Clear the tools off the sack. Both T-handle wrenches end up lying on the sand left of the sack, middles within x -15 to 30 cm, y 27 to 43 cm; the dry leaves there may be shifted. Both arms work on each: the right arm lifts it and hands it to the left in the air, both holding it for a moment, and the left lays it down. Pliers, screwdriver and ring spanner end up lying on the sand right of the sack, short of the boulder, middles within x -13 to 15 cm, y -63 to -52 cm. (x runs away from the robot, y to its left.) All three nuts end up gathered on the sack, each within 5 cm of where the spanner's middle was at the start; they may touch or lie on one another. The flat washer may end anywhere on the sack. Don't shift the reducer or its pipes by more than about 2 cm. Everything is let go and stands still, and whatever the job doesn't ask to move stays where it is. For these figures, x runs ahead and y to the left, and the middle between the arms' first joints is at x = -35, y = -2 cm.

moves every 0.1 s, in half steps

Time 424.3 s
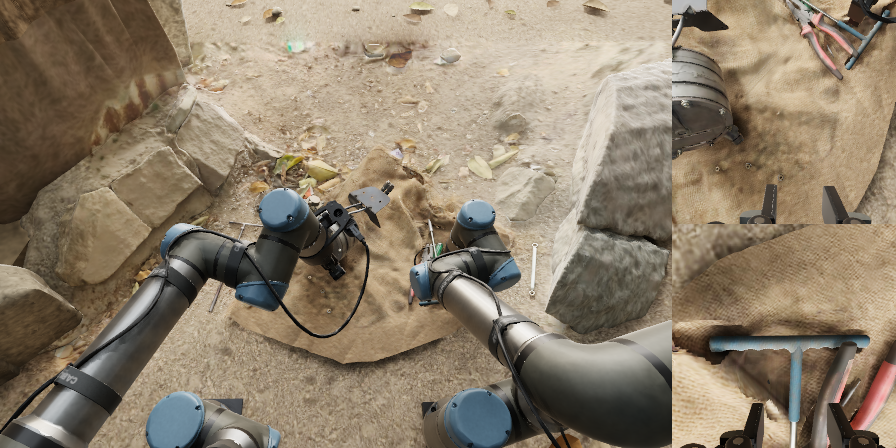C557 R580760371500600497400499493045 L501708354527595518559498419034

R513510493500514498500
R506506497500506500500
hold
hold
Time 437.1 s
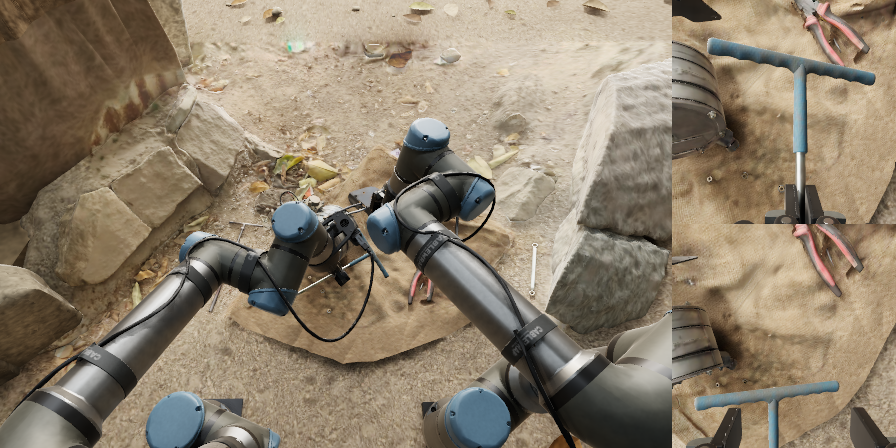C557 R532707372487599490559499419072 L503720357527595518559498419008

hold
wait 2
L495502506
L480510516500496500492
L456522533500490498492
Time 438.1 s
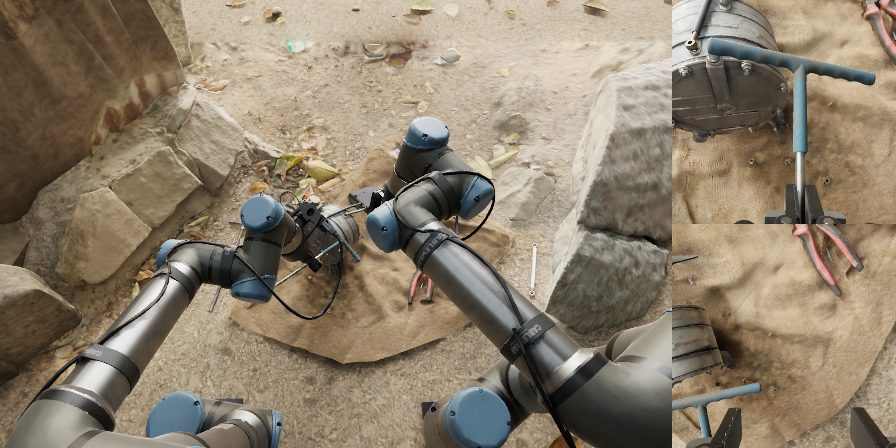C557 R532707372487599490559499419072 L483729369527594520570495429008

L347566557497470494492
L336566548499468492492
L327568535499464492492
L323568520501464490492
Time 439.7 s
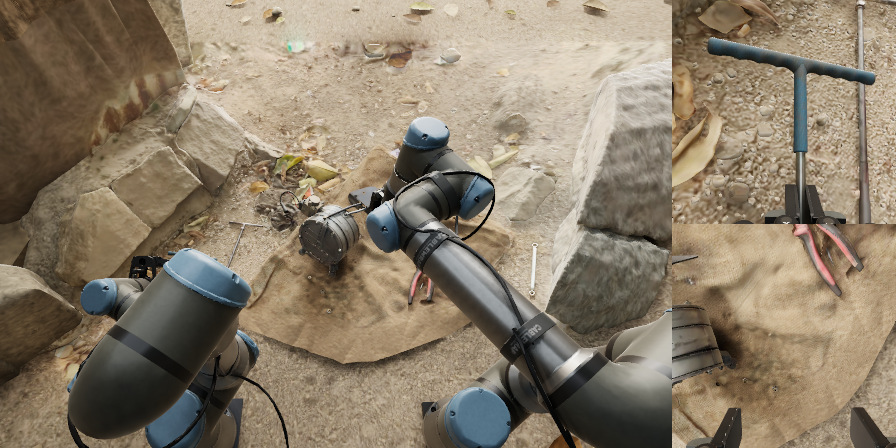C557 R532707372487599490559499419072 L392763364518587547598484492008

hold
hold
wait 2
L502510504
L499518510
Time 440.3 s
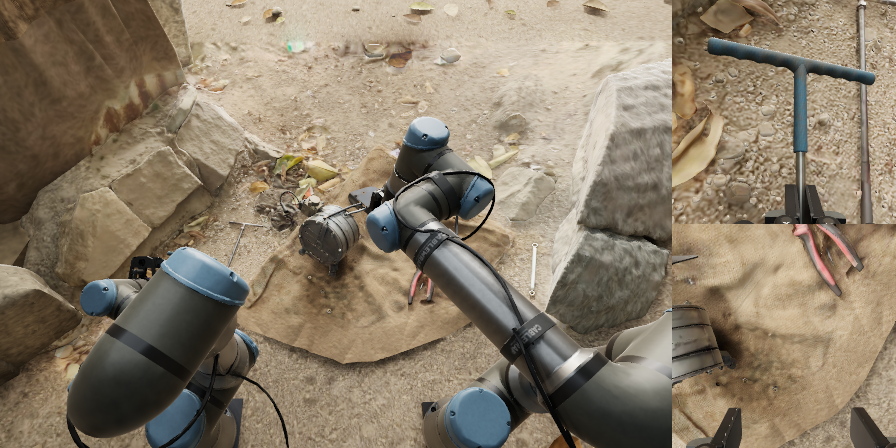C557 R532707372487599490559499419072 L392764364518587547598484492008

L500524514
L500524514
L501526510
L499528506
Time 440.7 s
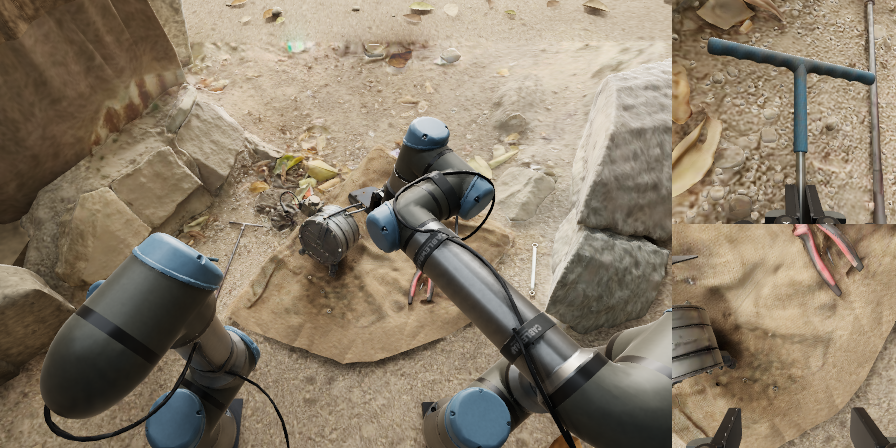C557 R532707372487599490559499419072 L392768367518587547598484492008

L502524502
L502520500
L502514500
L500512500
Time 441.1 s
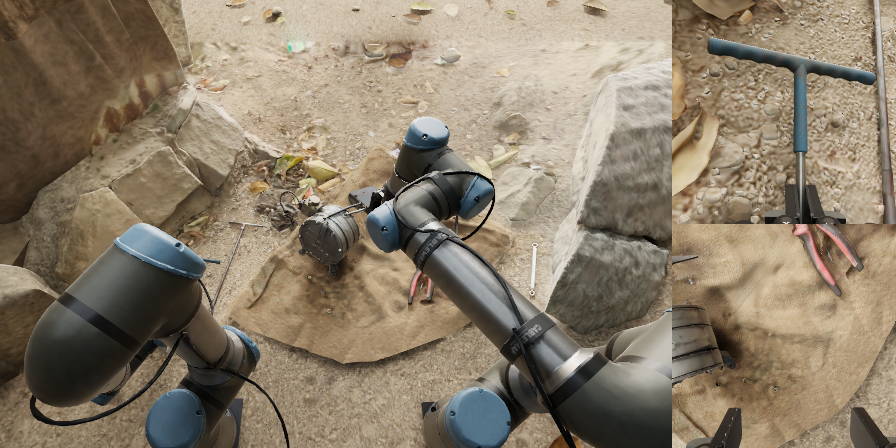C557 R532707372487599490559499419072 L392771367518587547598484492008

L500506500498500500514
L500502498498500500514
L500500500498500500514
hold
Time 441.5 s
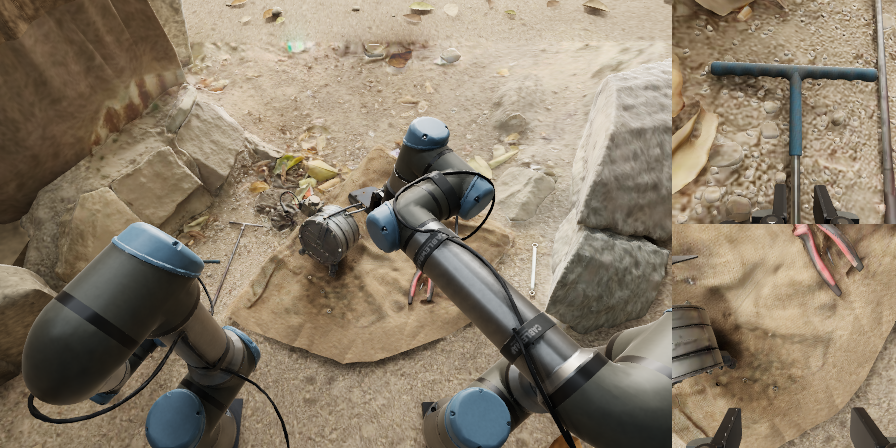C557 R532707372487599490559499419072 L392772367518587546598484492022

hold
hold
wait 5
L502476498
L502450498500502502500
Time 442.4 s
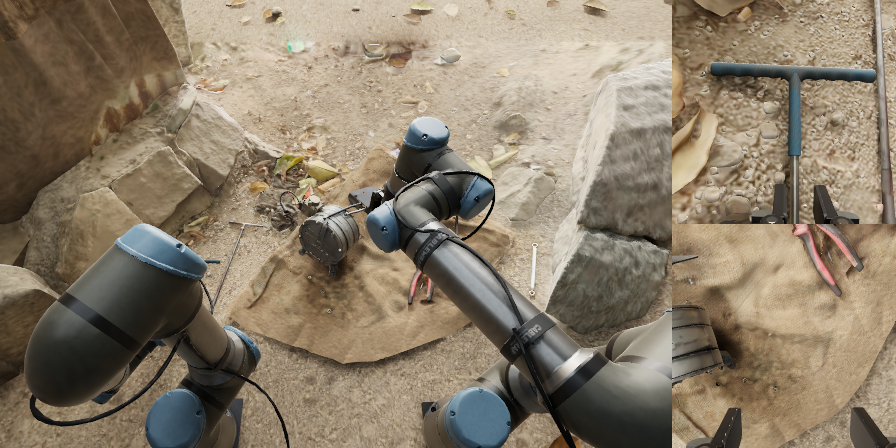C557 R532707372487599490559499419072 L392770367518587546598484492022

L516438498497516506500
L531448495495530511500
L543460495492538513500
L545466493492538515500
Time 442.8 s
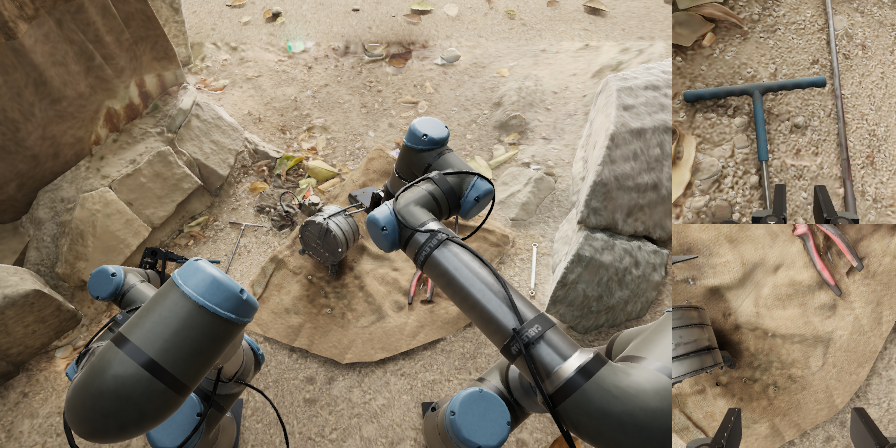C557 R532707372487599490559499419072 L397762366520589540597489478022

L545470493492538513500
L545468493492540513500
L543468493492540513500
L545468493492540513500
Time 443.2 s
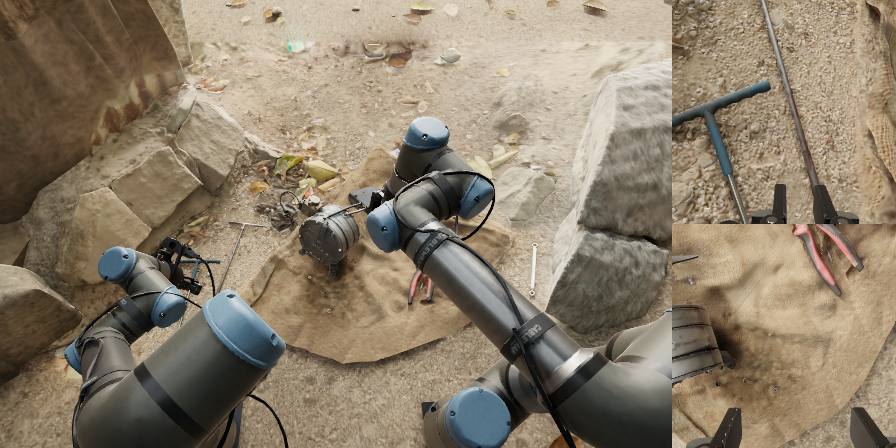C557 R532707372487599490559499419072 L405756365521593531589495455022

L545470493492540513500
L545468493492540513500
L543468493492540515500
L543468493492538515500
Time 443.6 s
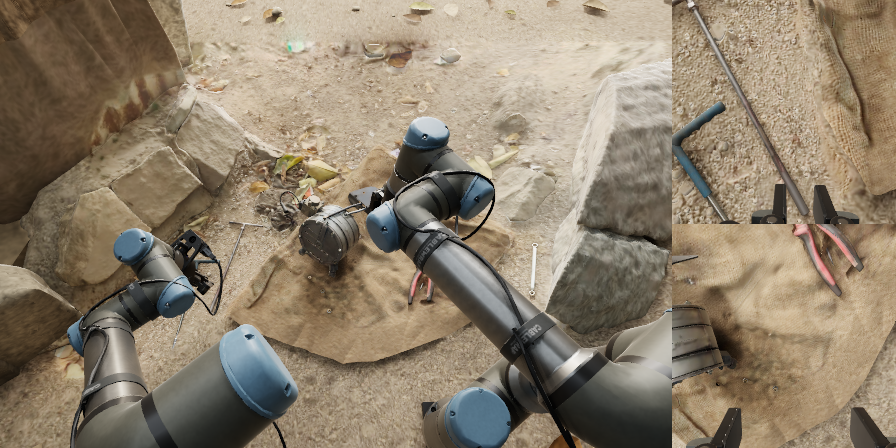C557 R532707372487599490559499419072 L414750363519596520575499434022

L543470493492538513500
L545468493490538513500
L545468493490540513500
L545468493492540515500
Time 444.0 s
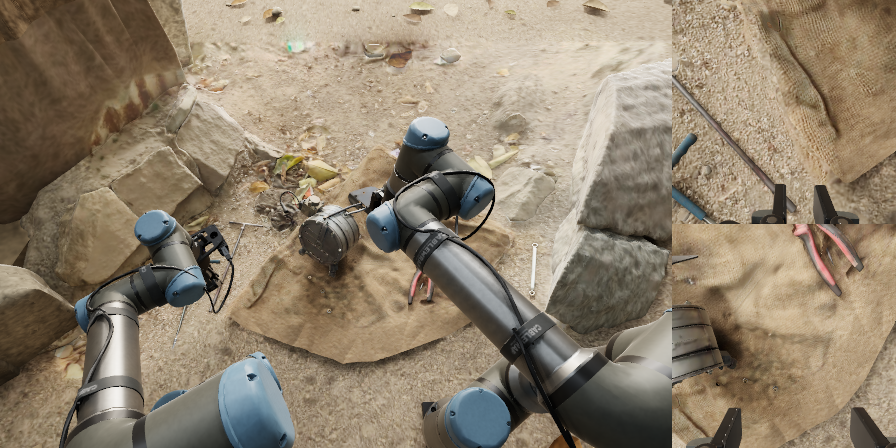C557 R532707372487599490559499419072 L423744362514599509554500416022

L543470493492540513500
L543468495492540513500
L527480497495524507500
L512492497498510504500
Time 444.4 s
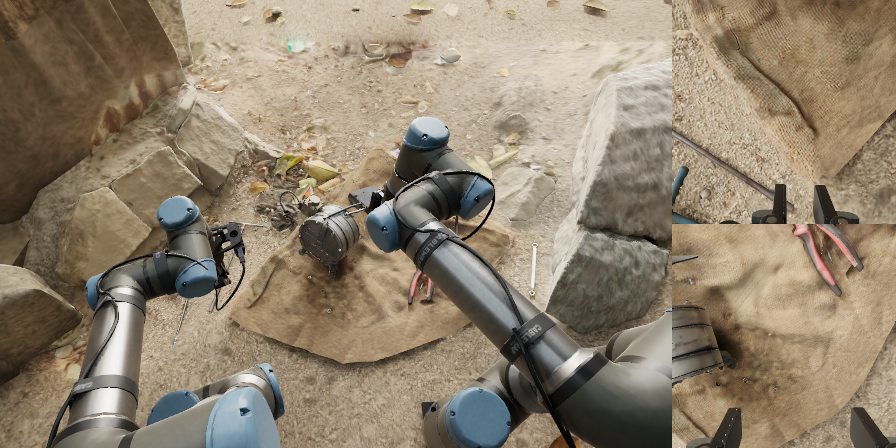C557 R532707372487599490559499419072 L429739361508600503536500407022

hold
hold
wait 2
R504508504502498500500
R512532515502490496500
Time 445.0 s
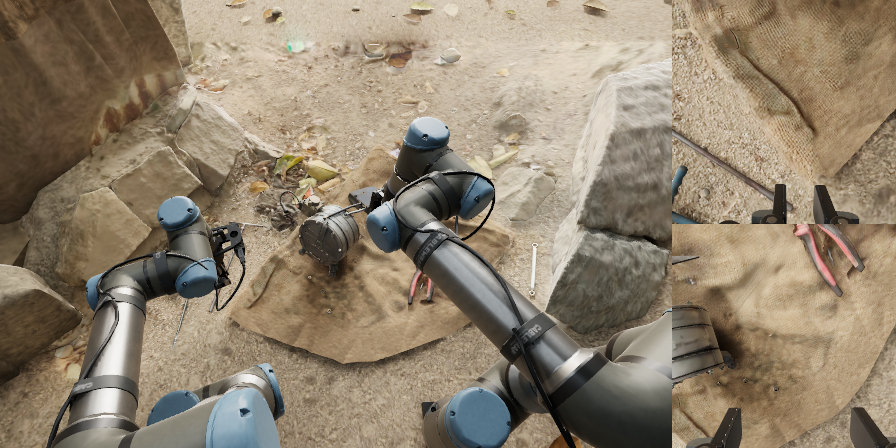C557 R533708372487599490560500420072 L429739360508600503536500407022

R527566529503480492500
R542596541503470488500
R555620547504464486500
R567636546502458482500
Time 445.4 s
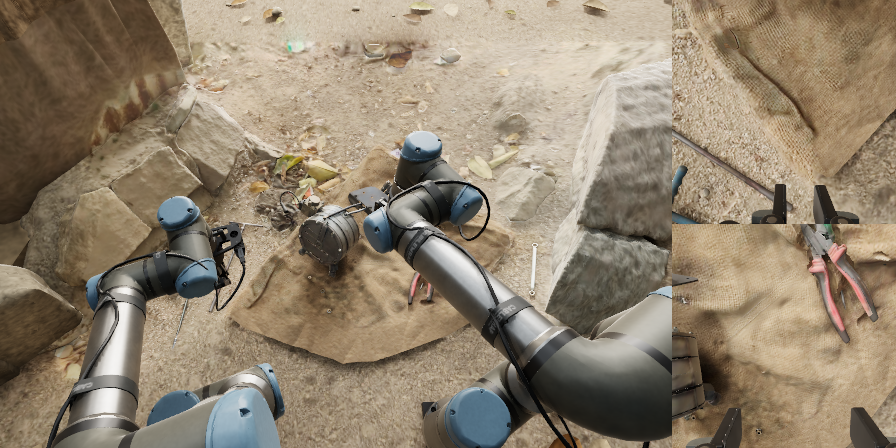C557 R539722379495599491572498430072 L429739360508600503536500407022

R580644539500454480500
R587642530498450482500
R591636518494452483500
R586622508492456485500
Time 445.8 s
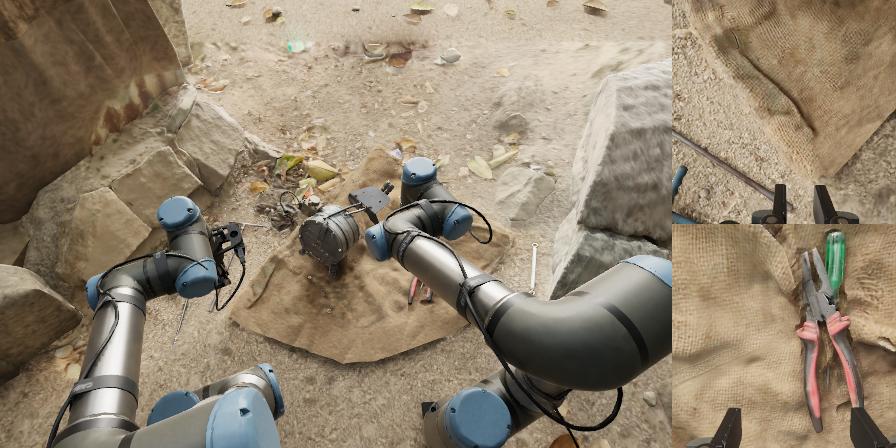C557 R554748385509599491588488455072 L429739360508600503536500407022

R576602501492464485500
R559576497493472489500
R539548496497482494500
R516522498498492498500
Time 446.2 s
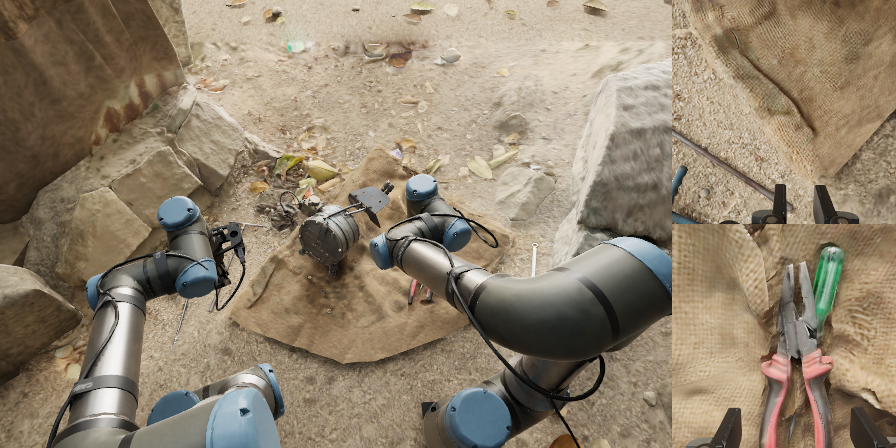C557 R566763385518598489594480473072 L429739360508600503536500407022

R504506498
hold
hold
hold
R502510500500500500491
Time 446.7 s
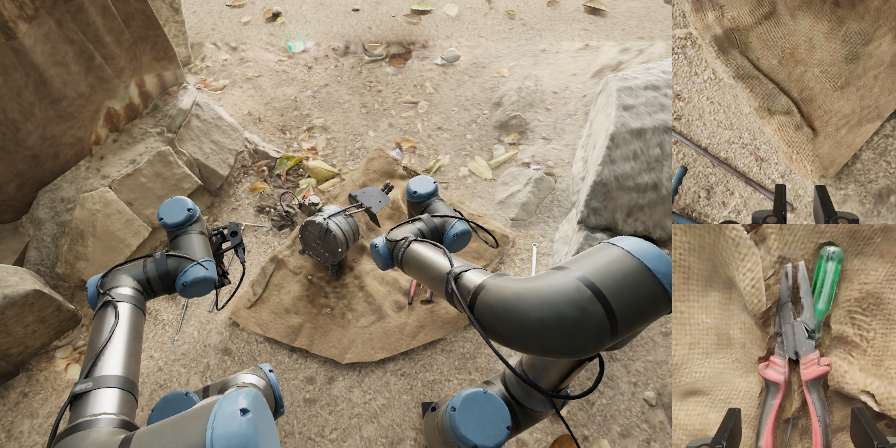C557 R566764385519598489594479474072 L429739360508600503536500407022

R504520498500502500491
R508528497500504500492
R508530497
R508530497
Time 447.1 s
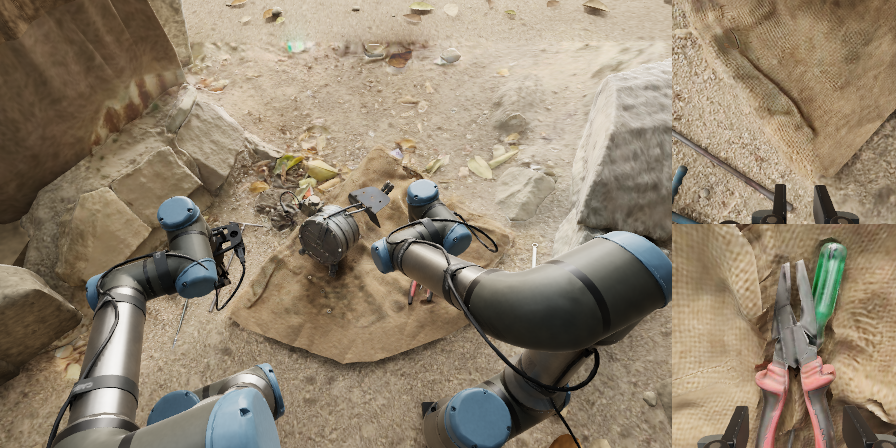C557 R567769385518598489594479473064 L429739360508600503536500407022

R506530497500502500500
R509528495
R507530495
R507526495
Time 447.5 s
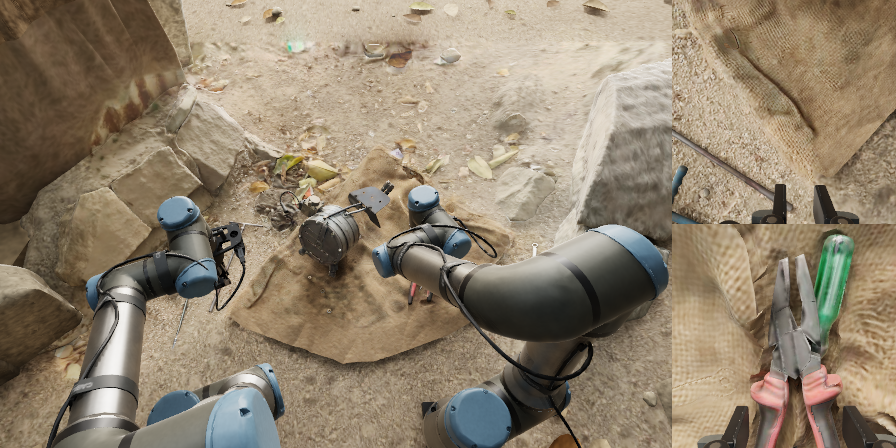C557 R568774384518598489594479472064 L429739360508600503536500407022

R504522496
R504514496
R504512496
R502506496498502500460
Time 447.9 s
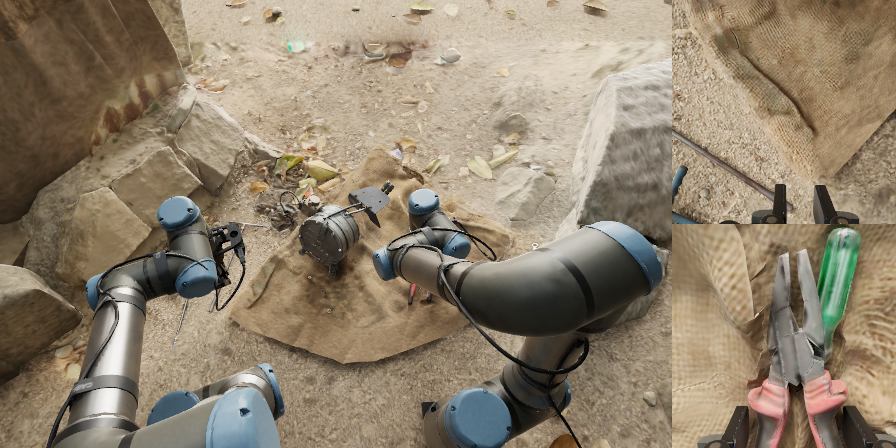C557 R569776384518598489594479472063 L429739360508600503536500407022

R502504498498502500460
R500500498500502500460
R500500500500500500460
R500500500500500500460
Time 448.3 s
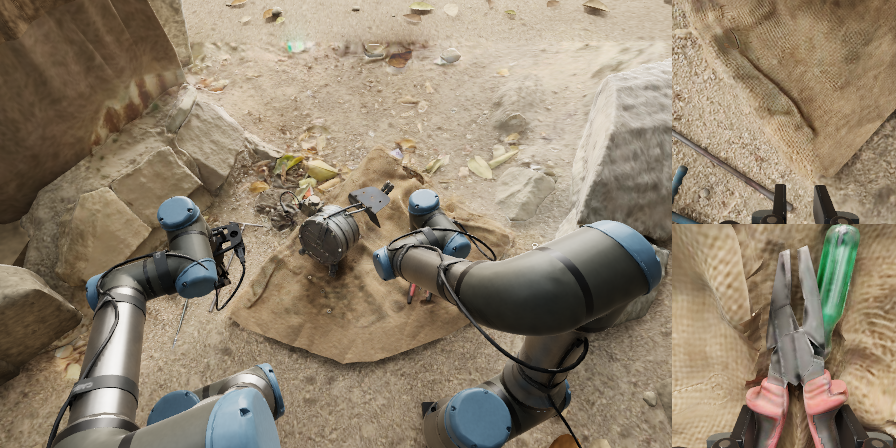C557 R569777384518598488593479471056 L429739360508600503536500407022

R500500500500498500460
hold
hold
hold
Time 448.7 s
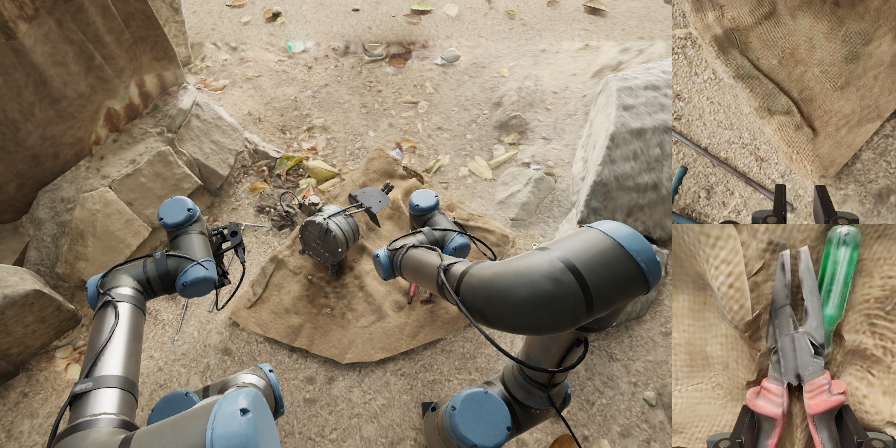C557 R569777384518598488594479471056 L429739360508600503536500407022

hold
R504478498
R508454499
R535428494
R560420489
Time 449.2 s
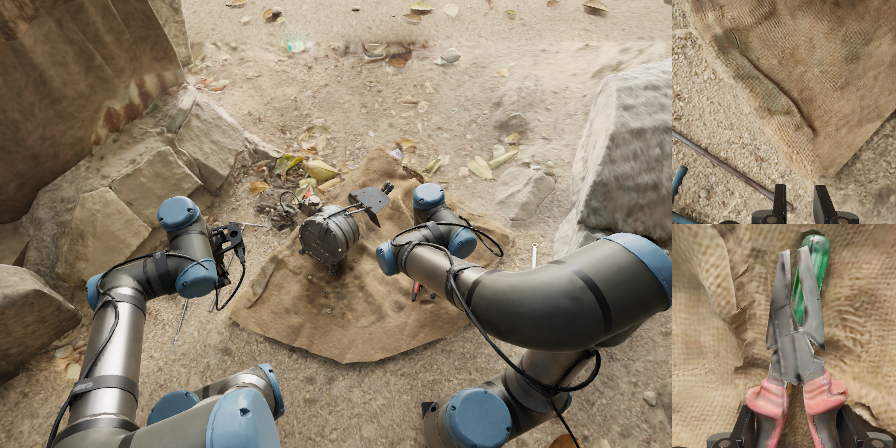C557 R573768383518598488594479472056 L429739360508600503536500407022

R578414485
R576414485
R547444491
R521476496
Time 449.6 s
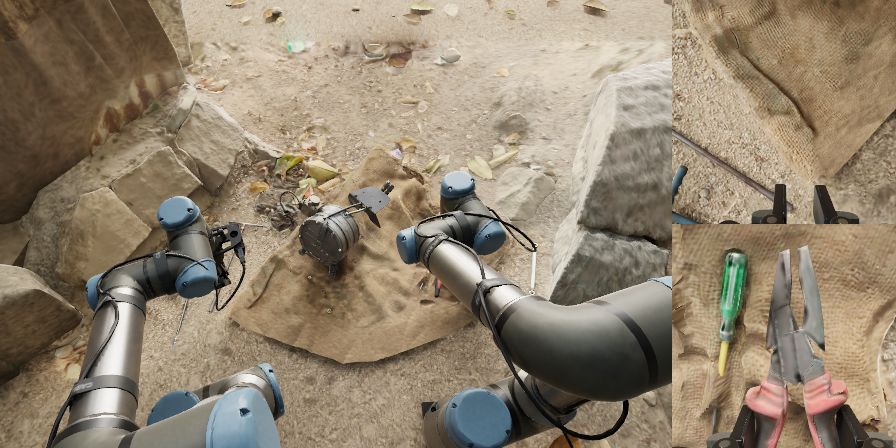C557 R584755380518598489594479472056 L429739360508600503536500407022

hold
hold
R551506492497498492490
R661514466489490475490
R754518428478482459490
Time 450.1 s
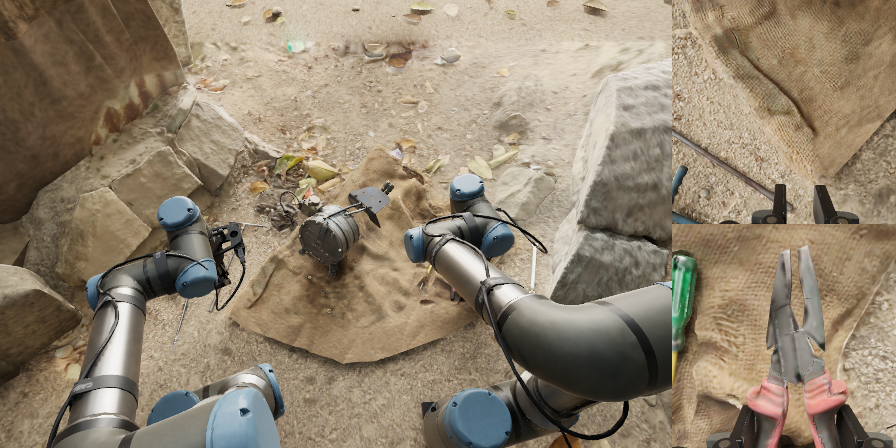C557 R601757377528595486592469476056 L429739360508600503536500407022

R731510420476482463490
R619504449486490480490
R530502483494498495490
hold
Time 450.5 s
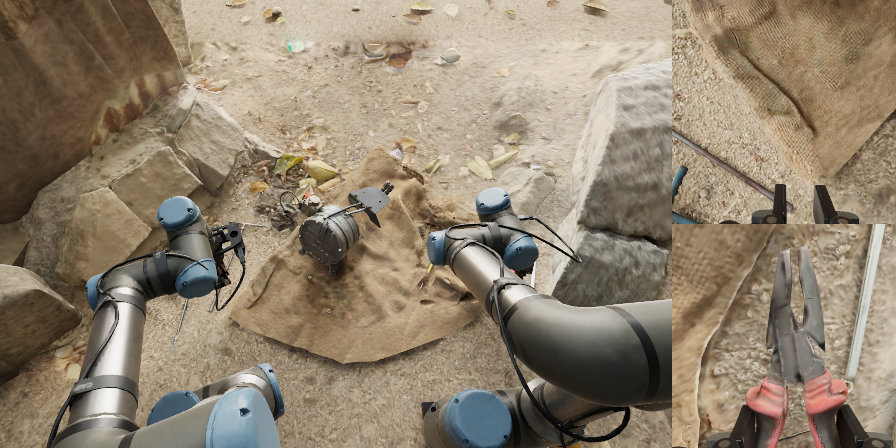C557 R623758368540589480589457485056 L429739360508600503536500407022

hold
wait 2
R504508498
R508516497
R511522495
